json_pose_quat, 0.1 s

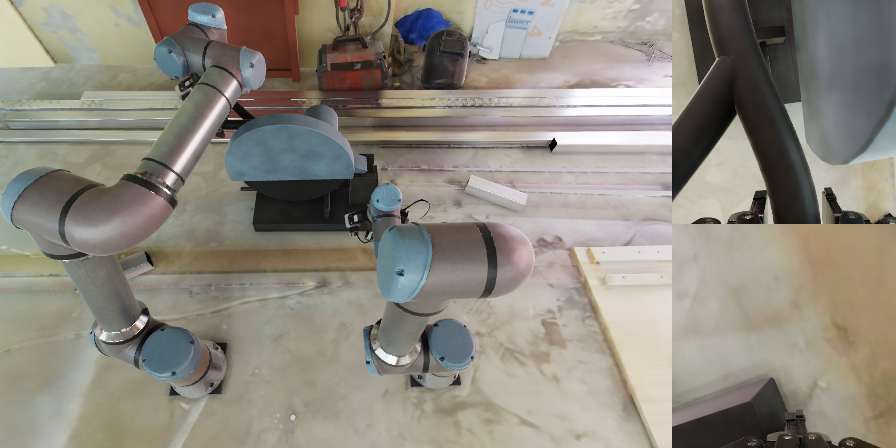R 422 -191 40, 26 2 -97, -88 41 -23, 0. L 588 254 348, -10 14 -98, -98 15 13, 40. Camera -191 -41 1084, 52 -2 -85, -3 -100 1
{"right": {"position": [0.422, -0.191, 0.040], "rotation": [0.116, -0.538, 0.832, -0.061], "gripper": 0.000}, "left": {"position": [0.588, 0.254, 0.348], "rotation": [0.006, -0.646, 0.758, 0.088], "gripper": 0.040}}

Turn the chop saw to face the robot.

{"right": {"position": [0.433, -0.196, 0.042], "rotation": [0.119, -0.536, 0.834, -0.064]}, "left": {"position": [0.577, 0.257, 0.350], "rotation": [0.001, -0.663, 0.743, 0.092]}}
